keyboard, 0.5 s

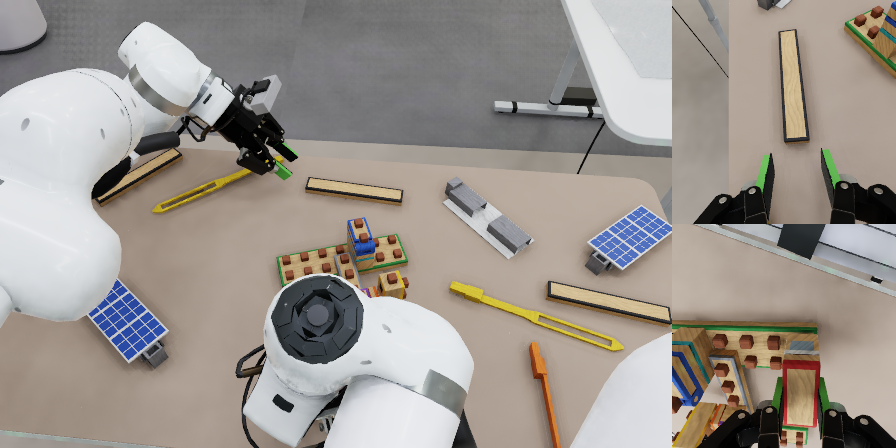R -28 664 276, -4 96 26, -97 3 -25, 32. L -94 681 709, 69 71 -13, -19 0 -98, 48. Camera 738, 0 77 64, 100 0 0

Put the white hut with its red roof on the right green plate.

R> f6 x31
